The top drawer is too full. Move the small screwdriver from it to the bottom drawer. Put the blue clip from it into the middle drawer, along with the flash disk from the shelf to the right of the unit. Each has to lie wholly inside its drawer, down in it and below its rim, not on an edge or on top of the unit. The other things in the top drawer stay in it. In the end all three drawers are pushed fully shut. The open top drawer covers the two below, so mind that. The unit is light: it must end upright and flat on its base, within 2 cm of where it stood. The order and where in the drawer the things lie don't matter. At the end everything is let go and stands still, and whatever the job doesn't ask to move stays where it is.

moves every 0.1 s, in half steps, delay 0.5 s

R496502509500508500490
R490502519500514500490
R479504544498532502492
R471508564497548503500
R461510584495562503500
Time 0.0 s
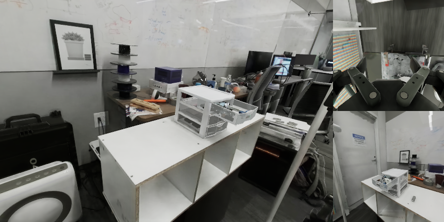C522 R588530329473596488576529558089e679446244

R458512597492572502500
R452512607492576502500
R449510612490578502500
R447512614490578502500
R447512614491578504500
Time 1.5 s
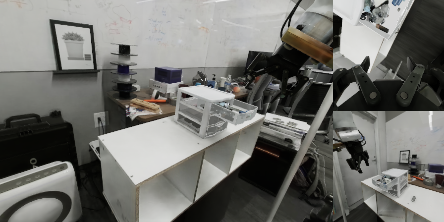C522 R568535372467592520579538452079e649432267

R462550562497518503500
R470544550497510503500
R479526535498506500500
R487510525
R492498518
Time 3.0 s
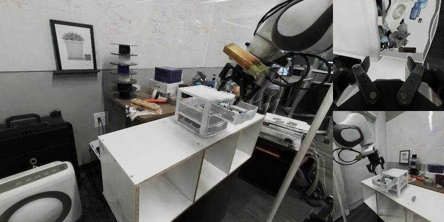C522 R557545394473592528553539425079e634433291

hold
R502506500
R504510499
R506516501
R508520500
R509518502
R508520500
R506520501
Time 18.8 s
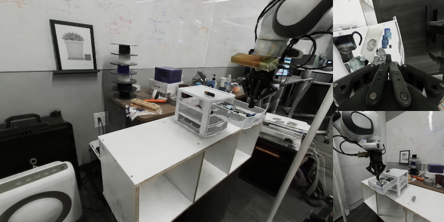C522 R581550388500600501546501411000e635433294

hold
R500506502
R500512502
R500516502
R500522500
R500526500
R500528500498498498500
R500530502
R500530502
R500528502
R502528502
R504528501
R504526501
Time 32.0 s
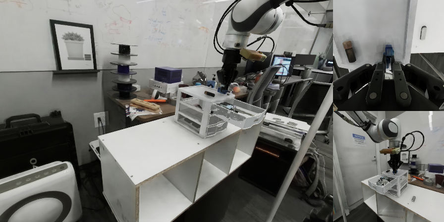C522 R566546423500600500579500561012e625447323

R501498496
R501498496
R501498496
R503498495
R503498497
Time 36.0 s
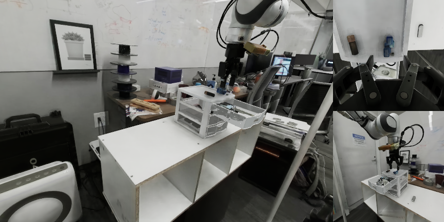C522 R568540418500600502579499561065e628442315

R585508354523500513500
R568516382521500512500
R553524406519498510500
R532548442514498509500
R515570468510498508500
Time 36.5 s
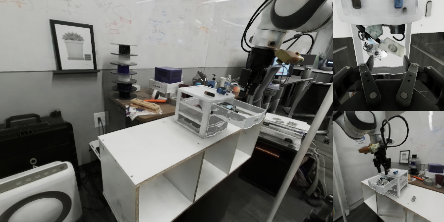C522 R581543391494599511581498559065e637433290

R499576496508498507500
R487576515505496505500
R471556537503496505500
R461536554503496503500
R456520559503496503500
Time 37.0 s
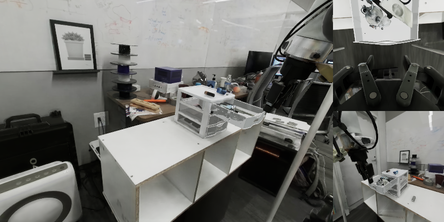C522 R591549374491598519581496558065e644431271

R455508563505498505500
R447504575510498506500
R439502587512498508500
R431504595514500509500
R426504602514500509500
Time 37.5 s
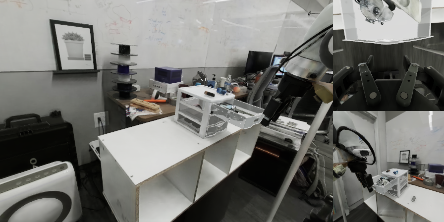C522 R589559375490598520581497559064e641431277

R423506607515500511500
R424506609515500511500
R427508604515500511500
R432508599512502510500
R443508584510502510500
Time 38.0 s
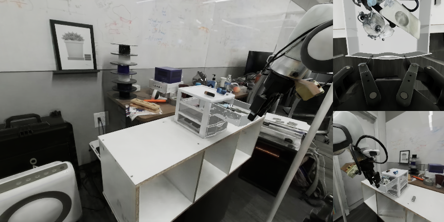C522 R581558386486596525580496560064e638432287

R452506572510502508500
R462506560508500507500
R468504550508500507500
R474504541507500505500
R481502533507500505500
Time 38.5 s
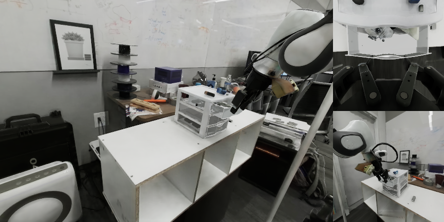C522 R572558399482594531580495560064e634434298

R483502526505502505500
R485502524505502503500
R486502521
R486502521
R488504519
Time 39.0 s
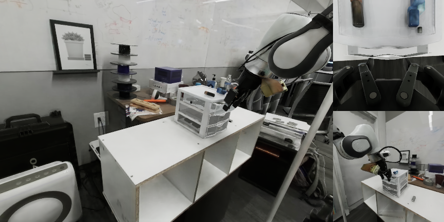C522 R568559405481592533580495560064e632436304

R491504514
R493504508
hold
hold
R500496498
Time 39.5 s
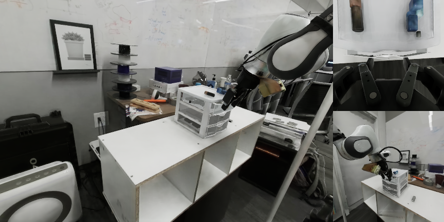C522 R566559407480592535581495559064e631437305

R500496498
R500496498
R500496498
R500496498
R500496498
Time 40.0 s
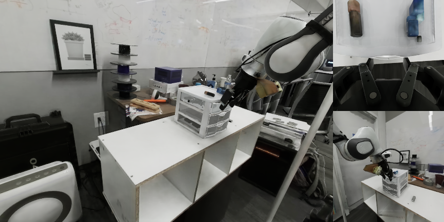C522 R566559408480591535581495559064e631437307

R500496498
R502496498
R502496498
R502496498
R502496498
R502496498
R502496498
R502496498
R502496498
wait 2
R503502497
R503504497
R503504497
R503504497
R510510488498500500506
R518514478498500500506
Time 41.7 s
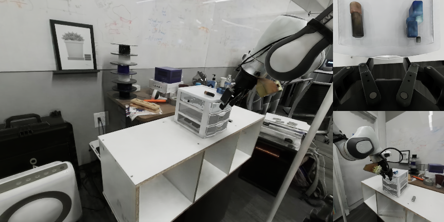C522 R565558408479591536581495559064e631437306

R519532475495498497505
R518546478493498495500
R508552492490496494500
R499556504490496494500
R490550519493496495500
R484542528493496495500
R484530530495496497500
R489522525497496497500
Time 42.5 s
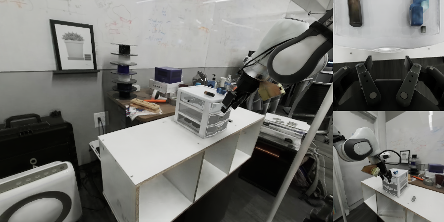C522 R567562405481592533581496559071e631437306

R494518518497496497500
R496516511497496495500
R498516511497496495500
R498516509497496495500
R496514509
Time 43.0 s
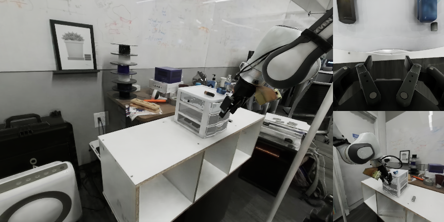C522 R566567406481593531581497559071e629439310

R497512507
R497506505
hold
hold
R502496498
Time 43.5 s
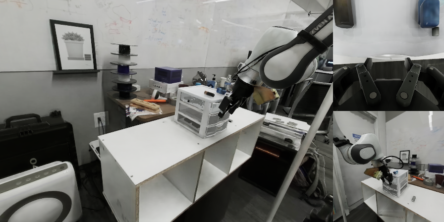C522 R566568407482594530580496560071e629440312

R503496497
R503498497
R503498497
R503498497
R502498498
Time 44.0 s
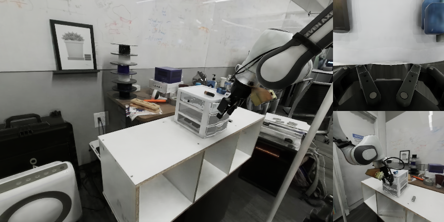C522 R565569408483594529580496560071e628441313

R501498496
R501498496
R501498496
R501498496
R501498496
R501498496
R502498498
R503498497
hold
R502498498500500502469
R502500500500500502469
R500500500500500502472
R498500502500500502483
R498500502500500502491
R498500502500500502491
R498500502500500502491
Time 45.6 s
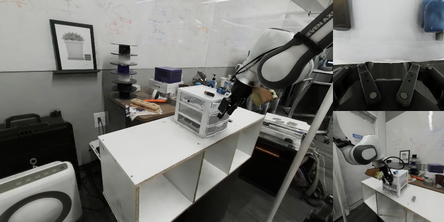C522 R566569407483594529579496561057e628441313

hold
hold
hold
hold
R508500490
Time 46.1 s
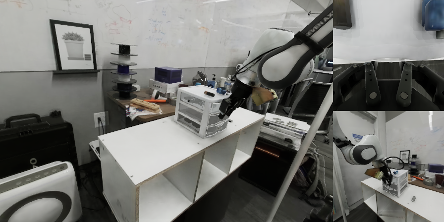C522 R566569407483594529579496561048e628440313

R520500477
R537500455
R551500433
R562500421
R568500411
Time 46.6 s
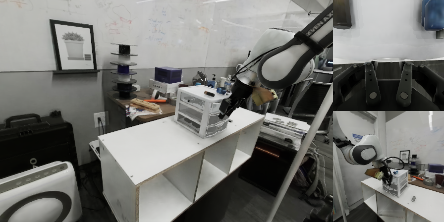C522 R566569407482594529579496561048e629440312

R568500411
R565500414
R554500429
R543500443
R529500463
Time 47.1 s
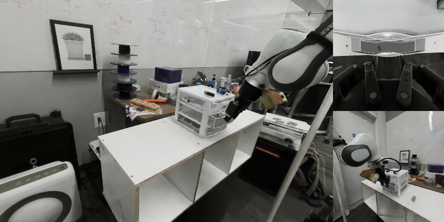C522 R571569400481594530579497561048e631438307

R518500478
R508500488
R505500493
R503500495
R501500496
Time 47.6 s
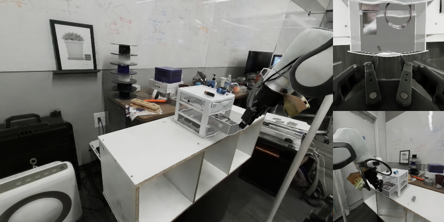C522 R581569388481594530579497561048e634434297

hold
hold
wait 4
R500500500500500498514
R500500500500500498514
R500500500500500498514
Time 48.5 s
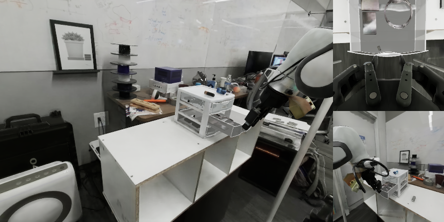C522 R582569386482594529579496561048e635433295

R500498500500502500505
hold
hold
hold
hold
hold
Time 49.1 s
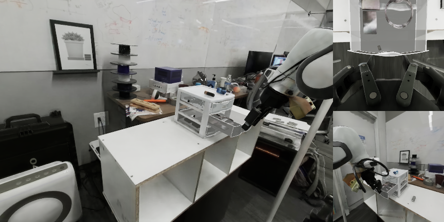C522 R582569386482594529579496561062e635433295

hold
hold
R507490492
R513478483
R517464482496500499500
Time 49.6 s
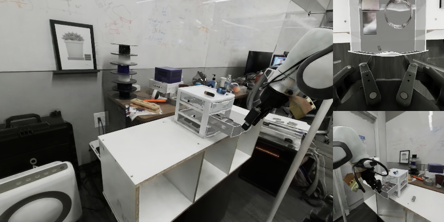C522 R582569386482594530580496560062e635433294

R517450484495500497500
R504434507488496492500
R491424533483494489500
R477408564475494487500
R467396591470494484500
R463398609467492483500
R457406618467492481500
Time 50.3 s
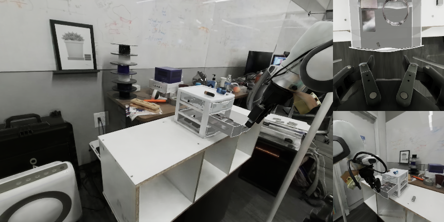C522 R584564384485595527580496559062e637432290

R442440628470494486500
R427470635475494489500
R416504639480496494500
R408526639485498497500
R408540623490498500500
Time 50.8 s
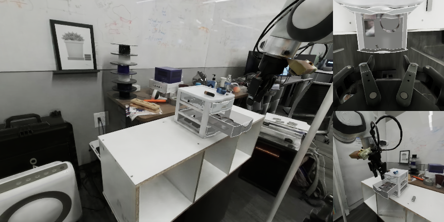C522 R583544392494599513579497561062e638432289

R411546608492498500500
R426544580
R436540561
R452530541
R463524527
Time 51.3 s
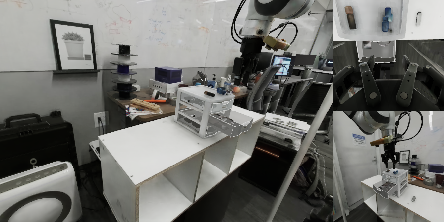C522 R574535414500600502578498562062e631439310

R469520517
R472518512
R474518510
R474520510
R477520507
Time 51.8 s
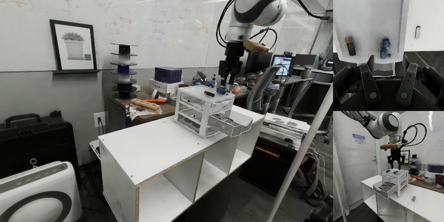C522 R567539424501600500578499562062e626446322

R483516506
R491508504
hold
R502494500
R502492498
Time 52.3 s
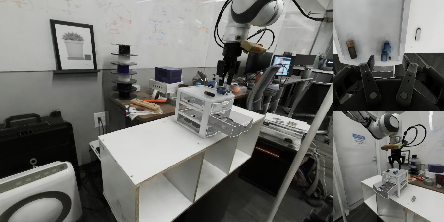C522 R565540425501600500578499563062e625448323

R501496496
R501498494
R501498494
R501498494
R503498493
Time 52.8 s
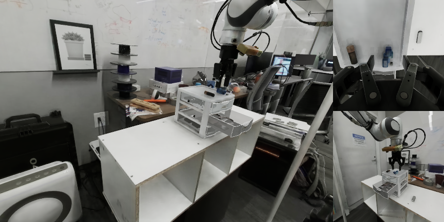C522 R564542426501600500578499563062e623450325

R503498495
R503498495
R503498495
R503500495
R503500495
R503502495
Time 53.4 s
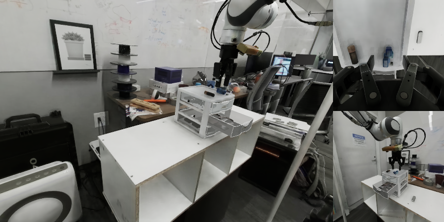C522 R564541426501600499578500563062e623450325

hold
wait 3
R499500504
R499500504
R501514504502502502478
R501526504502504502478
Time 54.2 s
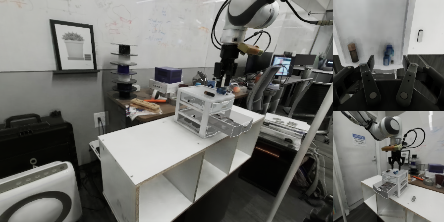C522 R564541425501600499578500563062e624449325

R501536504502504502481
R501540504502504502492
R499530504
R495520507
R493510508
R494506510
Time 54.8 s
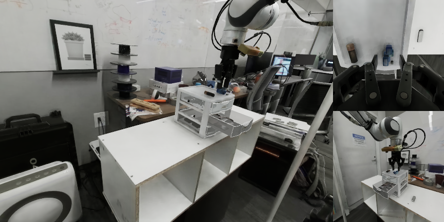C522 R565543425501600499578500563044e624449325

R494506510
R494506510
R493506508
R495506505
R495506503
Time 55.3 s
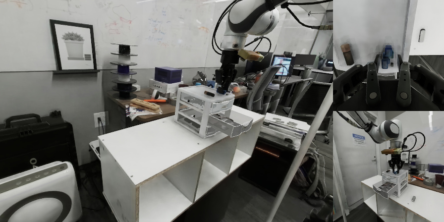C522 R565547424500600499578500563040e624449325

R497504503
R497502503
hold
hold
R497498503
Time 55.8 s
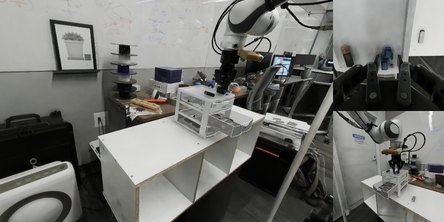C522 R565547425500600500579500562040e624449325

R498498502
hold
hold
hold
hold
hold
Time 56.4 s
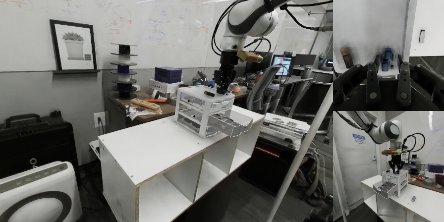C522 R565547425500600500579500561040e624449325

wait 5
R500498498500500500460
R500498498500500500460
R502498498500500500464
R502500498500500500474
R502500498500500500484
R502500498500500500488
R502500498500500500488
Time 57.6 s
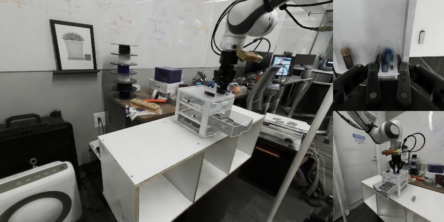C522 R564547426500600500579500561026e623450325

R502500498500500500488
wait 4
R503482495
R505466493
R507454474
R508446455
R509458412
R509474373
R509490344
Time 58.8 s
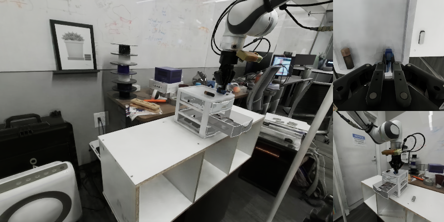C522 R564547426500600501579500561013e624449324

R508498334
R509516357
R512532379502504502490
R510568418
R507598449
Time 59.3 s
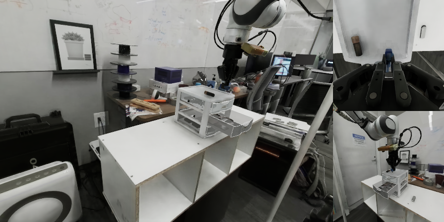C522 R565541414501600500579500562013e626443317

R503620475
R500632490
R498620498
R498606502
R499578504
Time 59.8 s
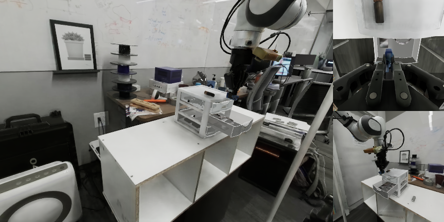C522 R565548395501600500579499561013e629438306

R497554507
R497528505
R497512505
R497504505
R497500505
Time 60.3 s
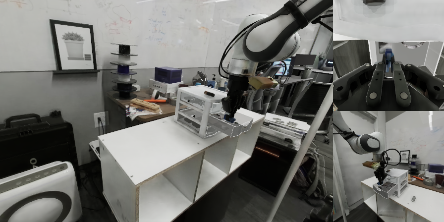C522 R566569393500600499580501560013e626440311

R497502505
hold
hold
hold
hold
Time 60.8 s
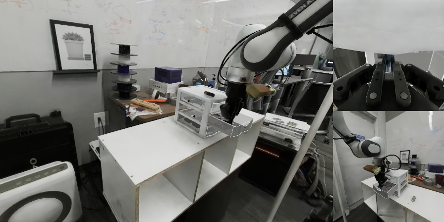C522 R566572393500600499580501560013e625442314

hold
hold
hold
hold
R500500500500500500521
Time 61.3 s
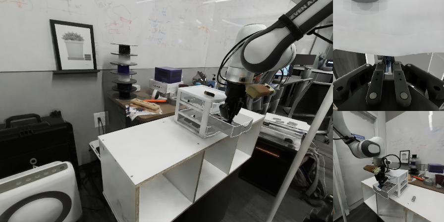C522 R565572393500600500580500561013e625442314

R500500500500500500521
R500498500500500500521
R500498500500500500511
hold
hold
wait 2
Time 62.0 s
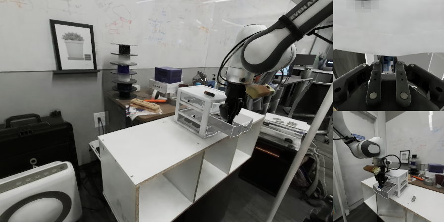C522 R565573393500600500580500561032e625442314

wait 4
R502482498
R503464495
R508432492
R515402486
R533400493
R548408502
R576438530494498501500
R602468553492494502500
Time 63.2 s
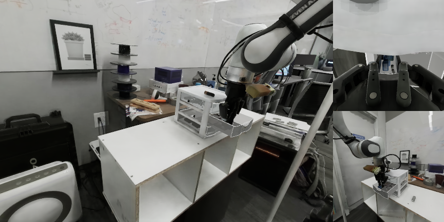C522 R565570394500600501580499560034e626441312

R628490578492494502500
R640500594492494502500
R639502600492494502500
R629504603491492504500
R606510597491492504500
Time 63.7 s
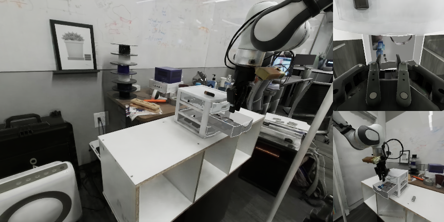C522 R574556398501600504580497560034e630437307

R584514594491492504500
R543530591493492504500
R508542590493492504500
R463566600493494504500
R432584609491494504500
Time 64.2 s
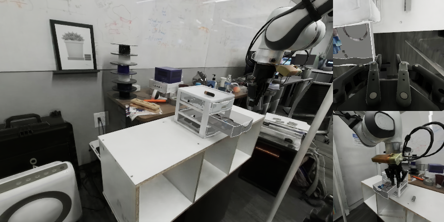C522 R602556416502600504580496560034e634439312

R417594615491496504500
R409596614491496504500
R417592596493498504500
R427584580493500506500
R447566555493502506500
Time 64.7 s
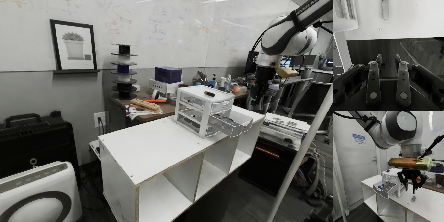C522 R607561430502600504579496562034e634446323

R461550535493502506500
R474528522493502504500
R482512512495502503500
R487502505495502503500
R490500502495502503500
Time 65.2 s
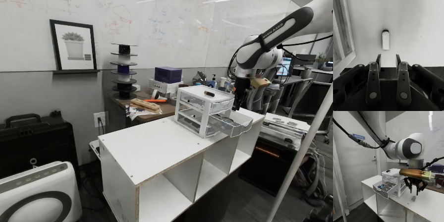C522 R594578447502600503577497564034e626463340

R492500500493502504500
R493502497493502504500
R492502500495502505500
R494504501
R496504501
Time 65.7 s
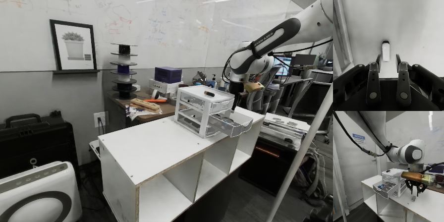C522 R592581450502600503577497564034e624469343

hold
hold
hold
hold
hold
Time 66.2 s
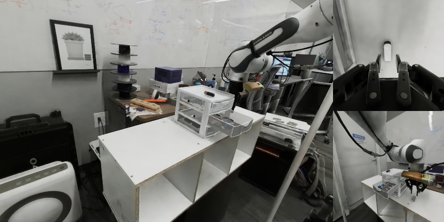C522 R591581450501600500578499562034e624470344

hold
hold
hold
hold
R502512498500500498509
